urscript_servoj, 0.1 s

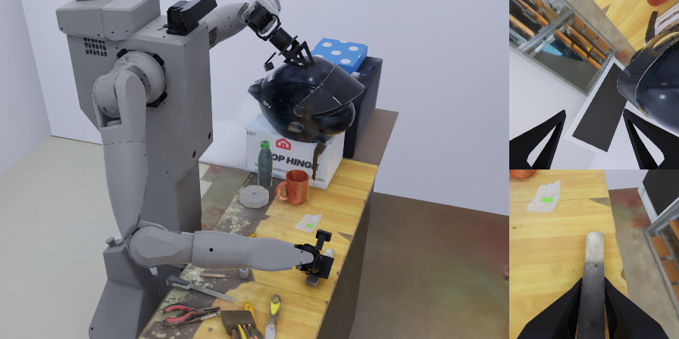R joints -21 -31 33 79 6 -15 66, 582 -118 19, 7 67 -74, 99 -10 0, 33. L joints 77 77 -55 -149 -30 18 86, 415 223 535, 78 1 -62, -40 78 -49, 89. Camera 855 -1446 1308, -29 77 -56, 94 35 0
servoj([-0.3591, -0.5441, 0.5735, 1.3773, 0.1106, -0.2606, 1.1499]) # right
rq_move(162) # right
servoj([1.3513, 1.3509, -0.9598, -2.6082, -0.5258, 0.3102, 1.5052]) # left
rq_move(2) # left

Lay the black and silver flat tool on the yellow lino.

servoj([-0.3593, -0.5370, 0.5782, 1.3692, 0.1170, -0.2542, 1.1391]) # right
rq_move(255) # right
rq_move(4) # left
